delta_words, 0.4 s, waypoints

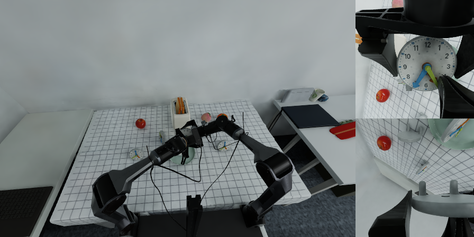R 28 644 450, -79 60 9, 30 51 -80, 92. L 18 637 412, 14 81 57, 31 51 -80, 0. Camera 874, -2 74 67, 100 2 0

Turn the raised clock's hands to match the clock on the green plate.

R right 0 tipaway 0 close 13 L left 3 up 15 near 2 tipaway 1 tipright 1
